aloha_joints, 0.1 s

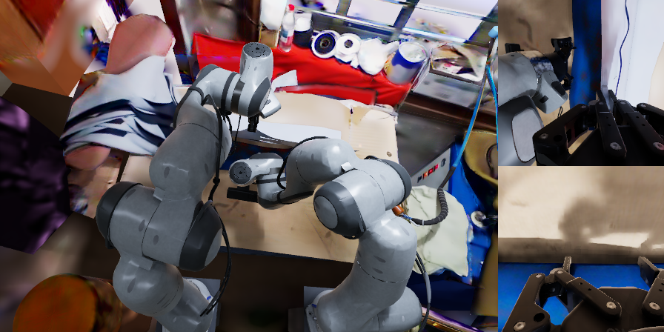R joints 11 30 23 -124 -77 154 107, 498 76 23, 42 -5 -91, 11 99 -1, 88. L joints -32 5 14 -111 -1 115 77, 549 67 287, 0 0 -100, 100 -7 0, 9. Camera -25 55 1163, 44 2 -90, 7 -100 1
[-0.550, 0.090, 0.240, -1.929, -0.016, 2.006, 1.349, 0.11, 0.193, 0.525, 0.402, -2.170, -1.350, 2.682, 1.871, 1.00]

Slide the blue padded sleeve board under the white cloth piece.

[-0.549, 0.090, 0.240, -1.930, -0.016, 2.006, 1.350, 0.00, 0.192, 0.533, 0.391, -2.161, -1.373, 2.691, 1.875, 1.00]
